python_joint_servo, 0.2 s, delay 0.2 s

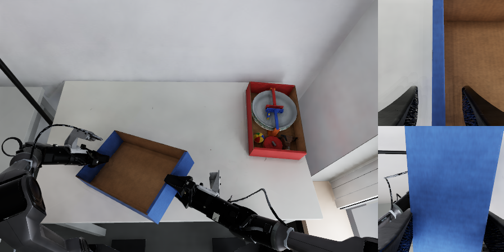R joints 61 75 -26 5 -32 90, 175 27 187, 47 86 -20, -14 -15 -98, 66. L joints 25 99 -47 -57 60 85, 304 283 53, 27 -59 -76, -42 -78 46, 44. Camera -3 1 850, 48 -3 -87, 1 -100 3
right.servo_j([1.064, 1.317, -0.448, 0.081, -0.553, 1.566])
right.gripper.move(0.066)
left.servo_j([0.440, 1.735, -0.826, -1.002, 1.053, 1.488])
left.gripper.move(0.044)

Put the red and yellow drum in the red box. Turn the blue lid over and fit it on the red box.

right.servo_j([1.064, 1.316, -0.447, 0.081, -0.553, 1.566])
right.gripper.move(0.059)
left.servo_j([0.488, 1.688, -0.877, -0.938, 1.107, 1.440])
left.gripper.move(0.045)
